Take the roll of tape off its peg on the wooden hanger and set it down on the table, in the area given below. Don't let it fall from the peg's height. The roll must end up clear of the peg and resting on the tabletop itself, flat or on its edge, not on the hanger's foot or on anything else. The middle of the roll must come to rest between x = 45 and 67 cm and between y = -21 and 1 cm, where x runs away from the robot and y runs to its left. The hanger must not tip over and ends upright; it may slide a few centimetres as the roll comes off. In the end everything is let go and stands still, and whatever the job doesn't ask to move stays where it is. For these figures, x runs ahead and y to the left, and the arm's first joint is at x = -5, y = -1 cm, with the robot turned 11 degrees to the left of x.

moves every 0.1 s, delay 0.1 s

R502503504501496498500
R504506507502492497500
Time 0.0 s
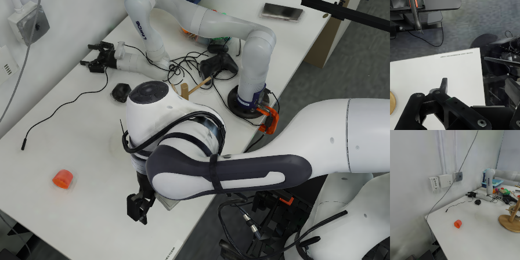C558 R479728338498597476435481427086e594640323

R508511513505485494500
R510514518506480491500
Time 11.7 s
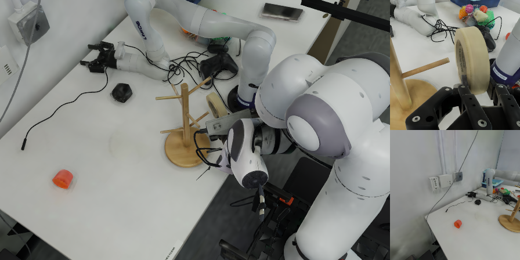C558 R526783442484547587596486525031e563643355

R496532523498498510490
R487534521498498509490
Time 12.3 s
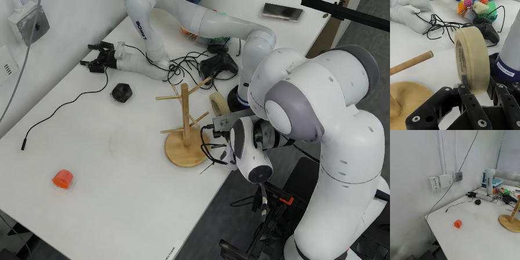C558 R526793449481547586597495525031e556650366

R479529504500498506490
R484525502501498505490
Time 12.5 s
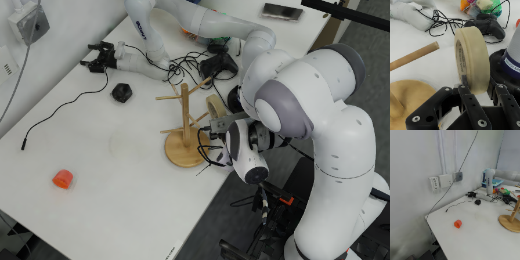C558 R524798450480548586597496525031e552653369

R486521501501498505490
R487517501501498505490
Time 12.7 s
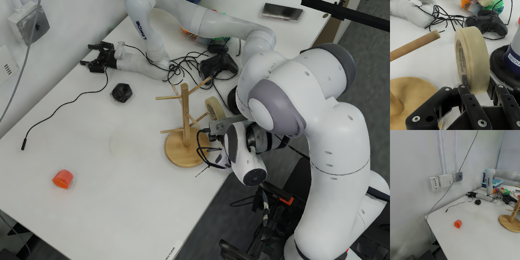C558 R524801450480548586597496525031e550655372

R487514500501497505490
R487513500501497504490
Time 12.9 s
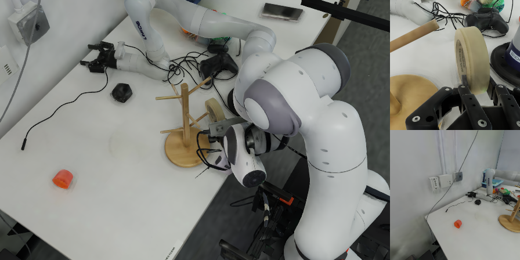C558 R524803450480548586597497524031e549657373

R486512499501497504490
R486512499501497504490e484512504
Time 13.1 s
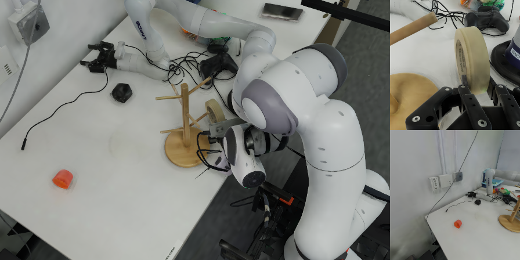C558 R524805451480548586597496524031e548658374

R486509499501497505490e485510502
R487506499501497505490
